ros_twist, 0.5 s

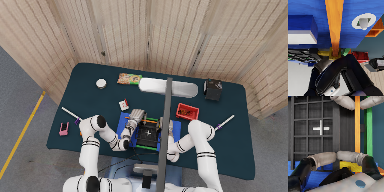R 376 -46 84, -6 38 -92, 99 -6 -10, 0, tips 15 98 106, 5 108 145, -8 77 94, -25 82 78, -43 75 77. L 419 34 78, -5 -73 -68, 100 -7 0, 7, tips 15 97 109, 43 107 137, 34 76 79, 51 74 70, 61 80 51. Camera 14 26 1205, 46 3 -89, 10 -99 2

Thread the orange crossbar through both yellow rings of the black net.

right_twist: {linear: {x: 0.000, y: 0.001, z: -0.001}, angular: {x: 0.00, y: 0.01, z: 0.00}}
right_gripper: {position: 0.000}
right_thumb: {thumb_x: 0.000, thumb_y: 0.000, thumb_z: 0.000}
right_index: {index_x: 0.000, index_y: 0.000, index_z: 0.000}
right_middle: {middle_x: 0.000, middle_y: 0.000, middle_z: 0.000}
right_ring: {ring_x: 0.000, ring_y: 0.000, ring_z: 0.000}
right_little: {little_x: 0.000, little_y: 0.000, little_z: 0.000}
left_twist: {linear: {x: -0.002, y: -0.040, z: 0.000}, angular: {x: 0.00, y: 0.00, z: 0.00}}
left_gripper: {position: 0.000}
left_thumb: {thumb_x: 0.000, thumb_y: 0.000, thumb_z: 0.000}
left_index: {index_x: 0.000, index_y: 0.000, index_z: 0.000}
left_middle: {middle_x: 0.000, middle_y: 0.000, middle_z: 0.000}
left_ring: {ring_x: 0.000, ring_y: 0.000, ring_z: 0.000}
left_little: {little_x: 0.000, little_y: 0.000, little_z: 0.000}
